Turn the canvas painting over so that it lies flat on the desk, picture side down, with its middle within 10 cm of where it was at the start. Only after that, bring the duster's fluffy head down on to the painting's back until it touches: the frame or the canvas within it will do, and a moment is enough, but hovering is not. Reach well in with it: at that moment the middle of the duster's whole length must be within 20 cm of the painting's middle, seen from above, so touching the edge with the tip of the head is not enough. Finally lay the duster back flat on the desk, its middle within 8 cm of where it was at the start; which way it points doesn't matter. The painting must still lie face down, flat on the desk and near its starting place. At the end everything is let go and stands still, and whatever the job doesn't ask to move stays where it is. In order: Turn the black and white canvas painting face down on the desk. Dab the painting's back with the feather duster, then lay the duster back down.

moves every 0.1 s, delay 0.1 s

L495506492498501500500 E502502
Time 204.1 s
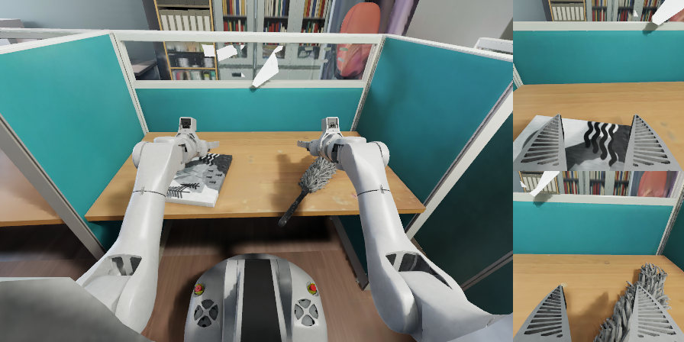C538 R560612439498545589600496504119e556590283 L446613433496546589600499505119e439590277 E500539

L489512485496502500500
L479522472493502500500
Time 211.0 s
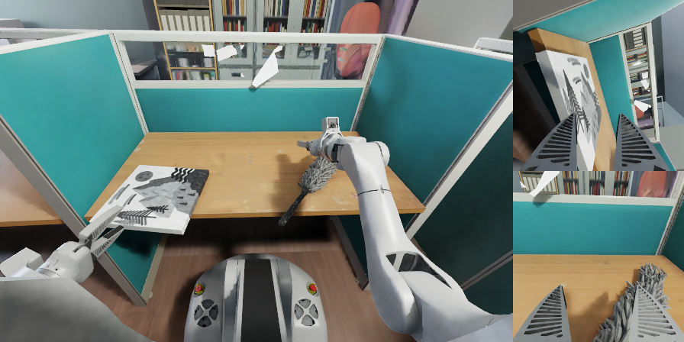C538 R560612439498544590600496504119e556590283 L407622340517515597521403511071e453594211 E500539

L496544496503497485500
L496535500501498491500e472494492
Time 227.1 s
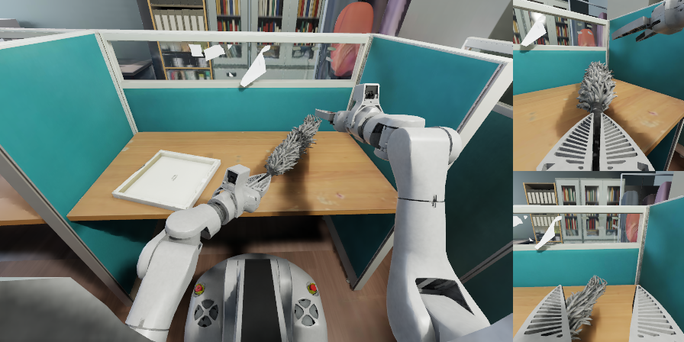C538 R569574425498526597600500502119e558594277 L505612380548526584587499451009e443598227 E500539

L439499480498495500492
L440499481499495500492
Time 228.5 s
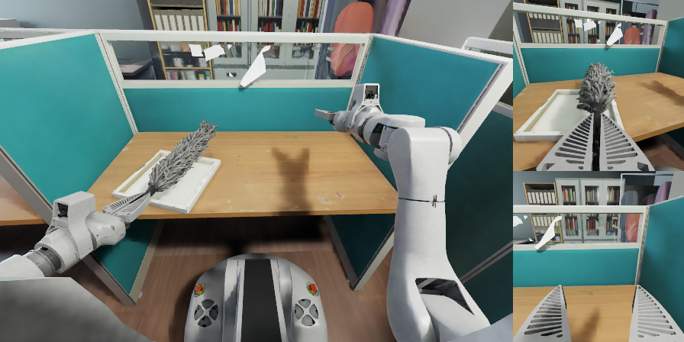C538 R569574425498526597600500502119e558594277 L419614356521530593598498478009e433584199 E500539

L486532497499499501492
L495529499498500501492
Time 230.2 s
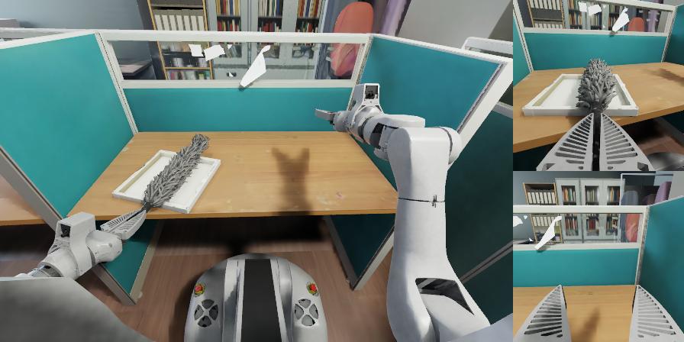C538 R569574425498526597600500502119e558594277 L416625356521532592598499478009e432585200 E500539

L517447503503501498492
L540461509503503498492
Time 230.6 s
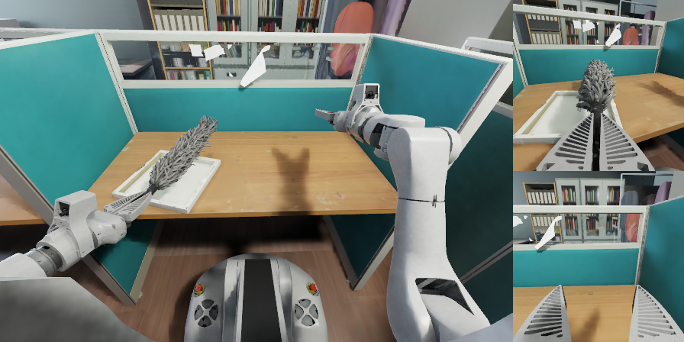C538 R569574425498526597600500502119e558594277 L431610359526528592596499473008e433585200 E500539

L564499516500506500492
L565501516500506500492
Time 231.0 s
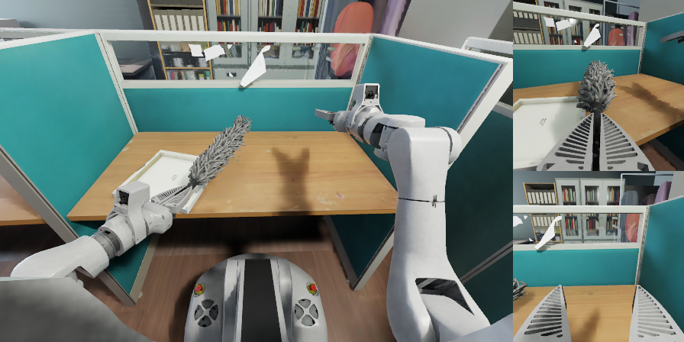C538 R569574425498526597600500502119e558594277 L459611366535528590593498464008e436589206 E500539

L564501518500506500492
L564503518500506500492
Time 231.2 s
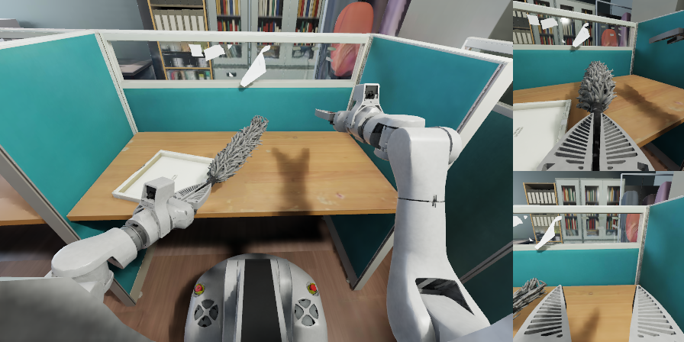C538 R569574425498526597600500502119e558594277 L473611370539528588592498460008e437592211 E500539

L564503519500506500492
L563503519500506500492
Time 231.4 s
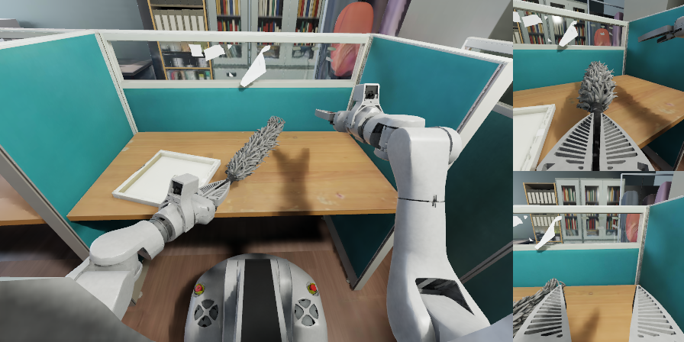C538 R569574425498526597600500502119e558594277 L486612373543527586590498456008e438595217 E500539

L564502519501506500492
L564504519501506500492
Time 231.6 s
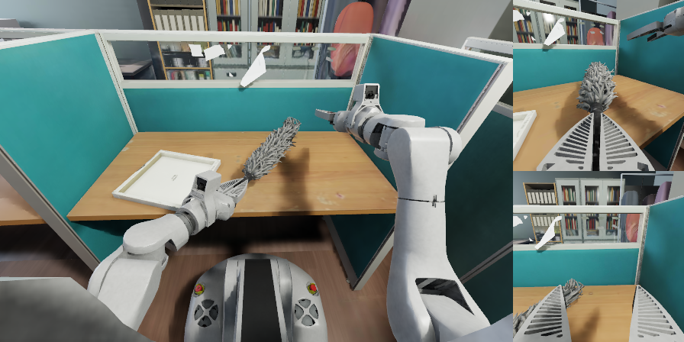C538 R569574425498526597600500502119e558594277 L500613376547527584587499451008e440597223 E500539

L564504520500506499492
L560513520500505499492
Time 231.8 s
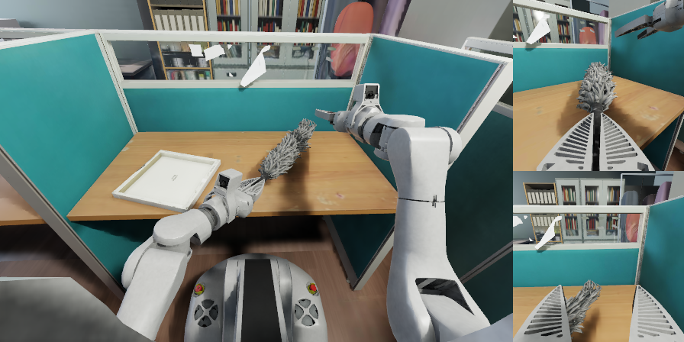C538 R569574425498526597600500502119e558594277 L514614380551527581585499447008e443599230 E500539

L556524519500505500492
L539534514500504501492e505502528
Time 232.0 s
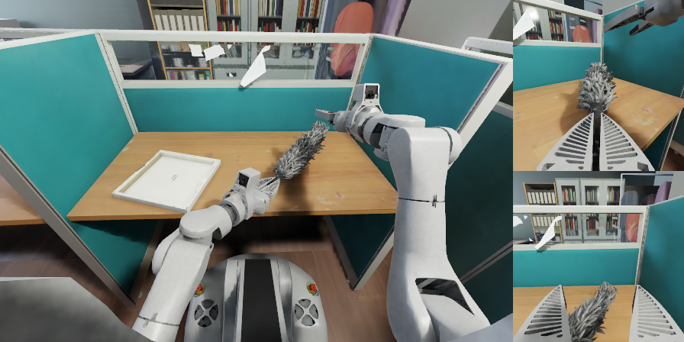C538 R569574425498526597600500502119e558594277 L525620383554528579583498444008e446600237 E500539

L524537510e501501520
L511533505
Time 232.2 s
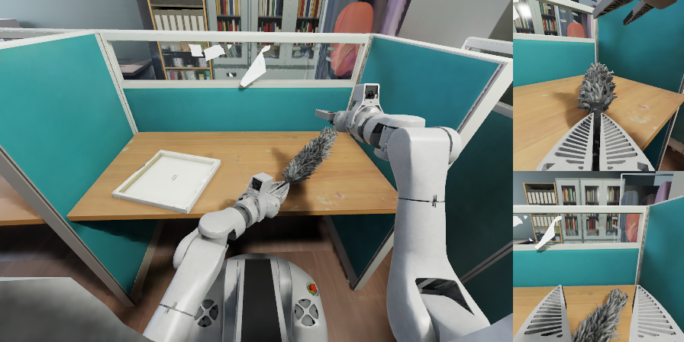C538 R569574425498526597600500502119e558594277 L530628385555528579582500443008e446600241 E500539

L506525502
L502518502
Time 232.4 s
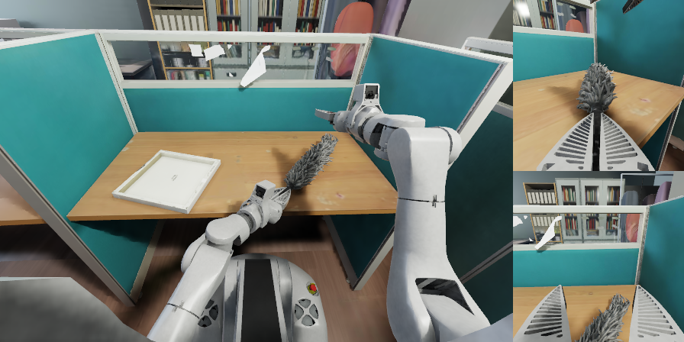C538 R569574425498526597600500502119e558594277 L531634385555528578582500443008e446600243 E500539

L500515501
L499509501499500499537
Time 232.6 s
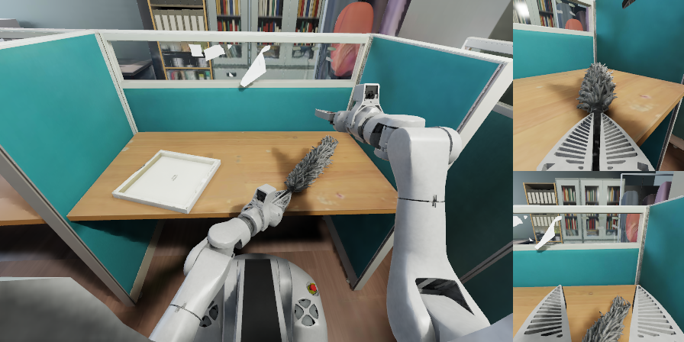C538 R569574425498526597600500502119e558594277 L532636385556528578582500442008e446600243 E500539

L498504501499500499537
L498501501499500499527
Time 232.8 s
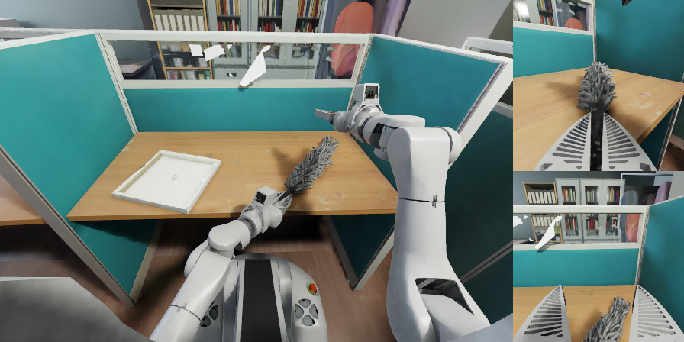C538 R569574425498526597600500502119e558594277 L532637386556528578582499442039e446600244 E500539

L499502501499500500505
L499501501
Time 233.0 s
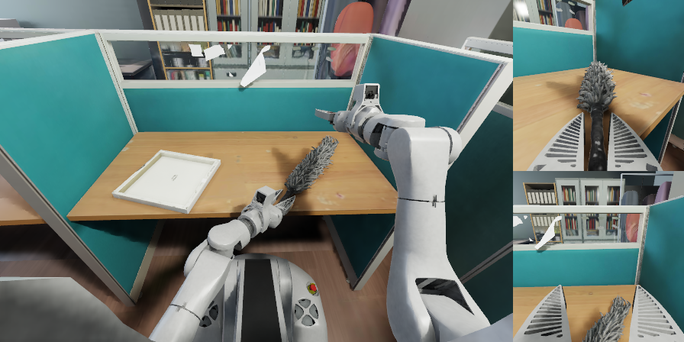C538 R569574425498526597600500502119e558594277 L532637386556528578581499442043e446600244 E500539

L499502500
hold
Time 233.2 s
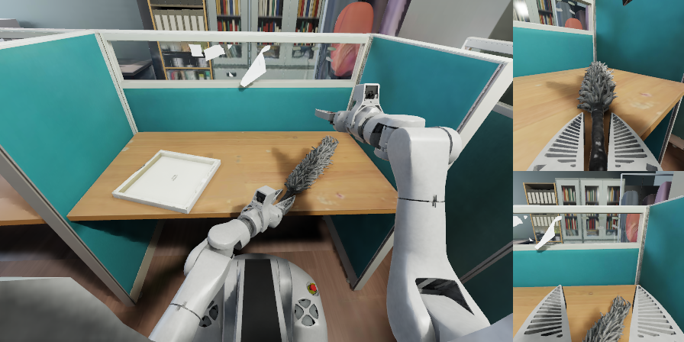C538 R569574425498526597600500502119e558594277 L532637386556528578581499442043e446600244 E500539

hold
hold
hold
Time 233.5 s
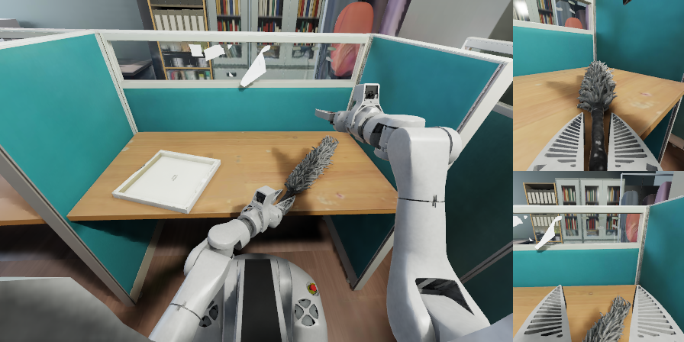C538 R569574425498526597600500502119e558594277 L532637386556528578581499442043e446600244 E500539

L497491497500499500506
L494482494500499500506
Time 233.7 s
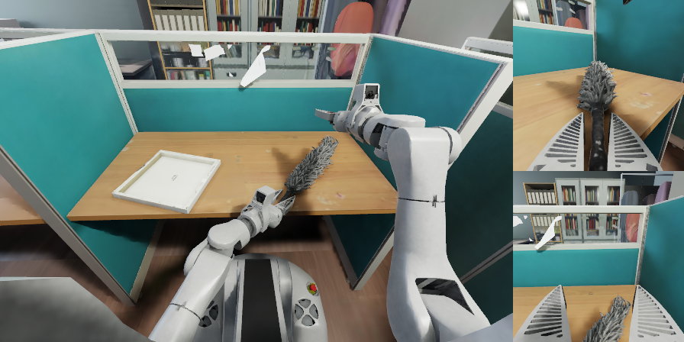C538 R569574425498526597600500502119e558594277 L531636386556528578582499442046e446600243 E500539

L491470488500500500513
L489463485500501500511
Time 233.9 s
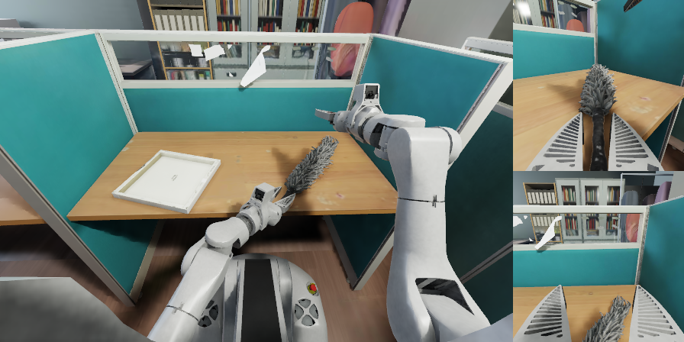C538 R569574425498526597600500502119e558594277 L530630384556528578582498442052e445600240 E500539

L488464486500500501514
L489468487500500501509
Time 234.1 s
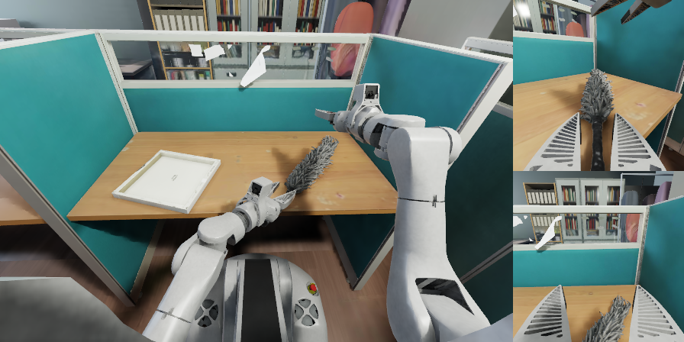C538 R569574425498526597600500502119e558594277 L528624381556528578582498442059e445600238 E500539

L493477490500500501508
L494485493500500501505
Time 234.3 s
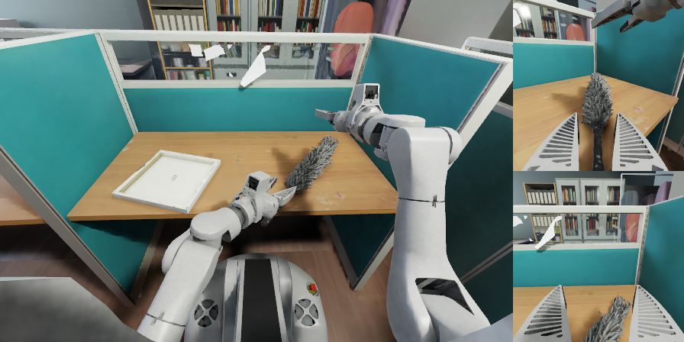C538 R569574425498526597600500502119e558594277 L526616379556528578582498442066e444600236 E500539

L497494496
hold
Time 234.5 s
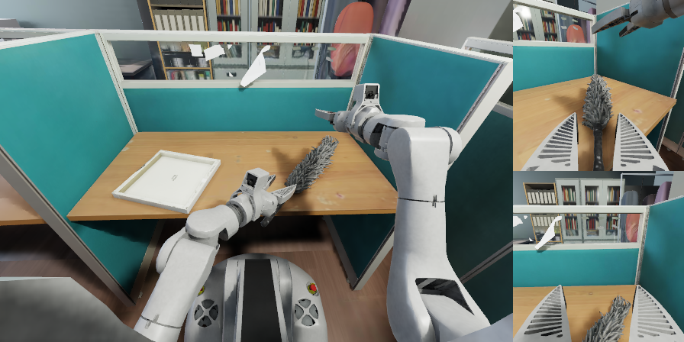C538 R569574425498526597600500502119e558594277 L526614378556528578582498442069e444600235 E500539

hold
hold
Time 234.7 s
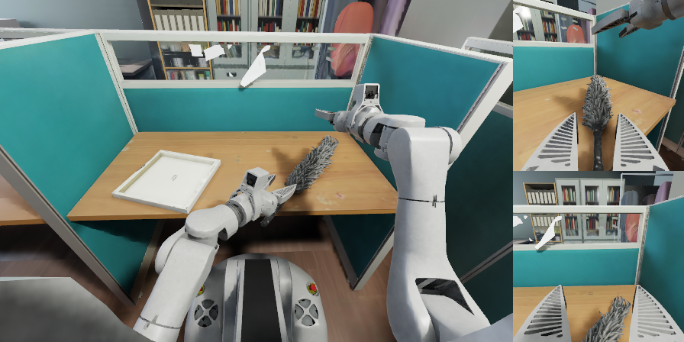C538 R569574425498526597600500502119e558594277 L526615378556528578582498442069e444600235 E500539

hold
hold
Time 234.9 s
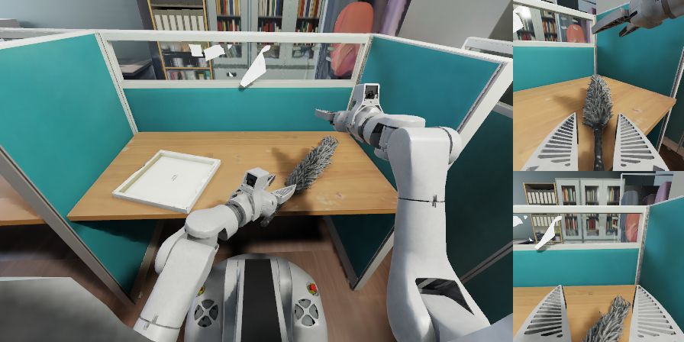C538 R569574425498526597600500502119e558594277 L525615378556528578582499442069e444600235 E500539

hold
hold
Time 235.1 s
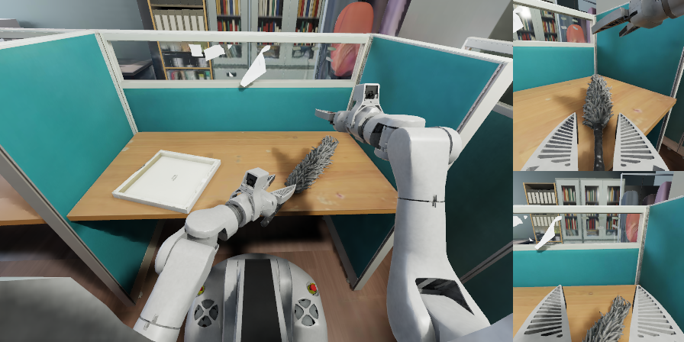C538 R569574425498526597600500502119e558594277 L525615378556528578582499442069e444600235 E500539

hold
hold
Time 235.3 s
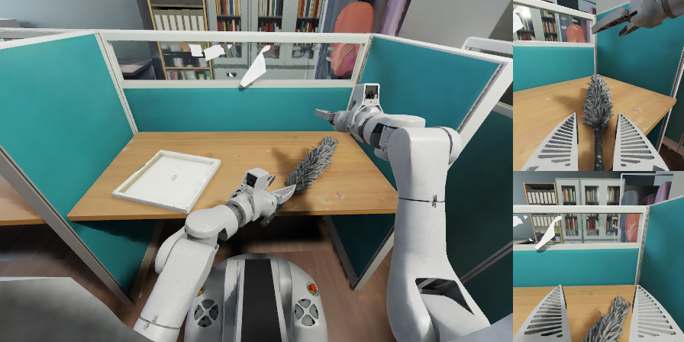C538 R569574425498526597600500502119e558594277 L525615378556528578582499442069e444600235 E500539

hold
hold
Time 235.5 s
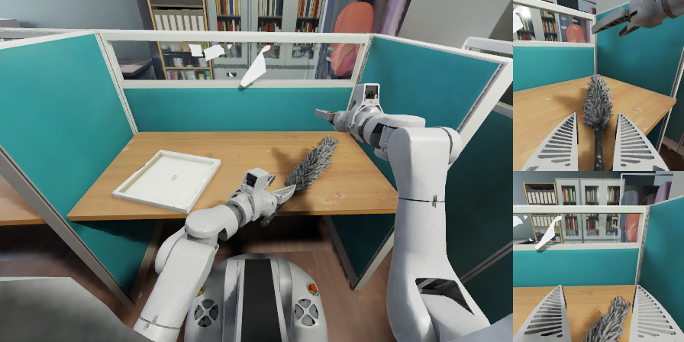C538 R569574425498526597600500502119e558594277 L525615378556528578582499442069e444600235 E500539

hold
hold
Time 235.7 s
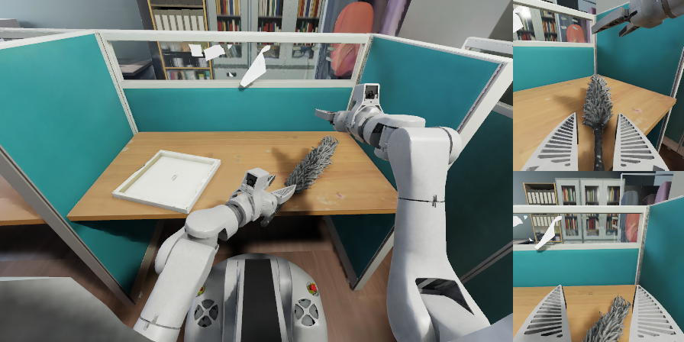C538 R569574425498526597600500502119e558594277 L525615378556528578582499442069e444600235 E500539

hold
hold
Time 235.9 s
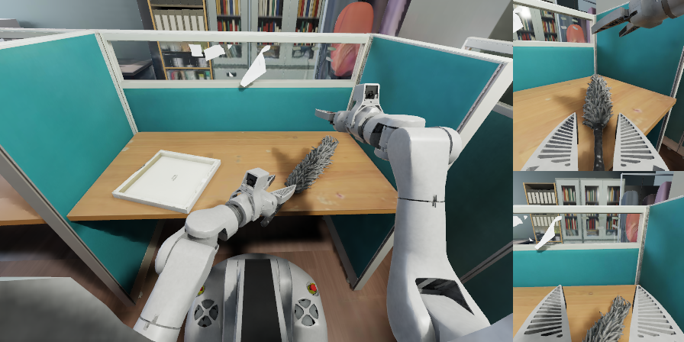C538 R569574425498526597600500502119e558594277 L525615378556528578582499442069e444600235 E500539

hold
hold
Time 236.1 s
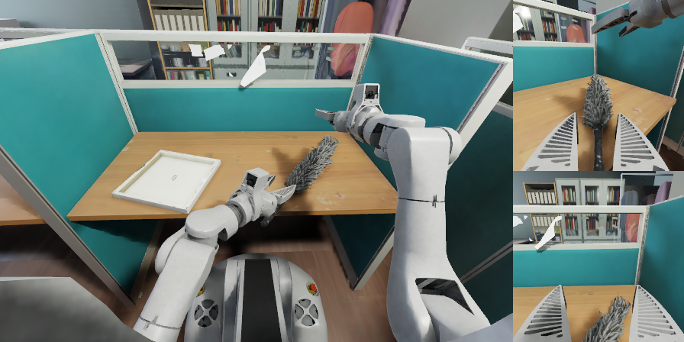C538 R569574425498526597600500502119e558594277 L525615378556528578582499442069e444600235 E500539

done
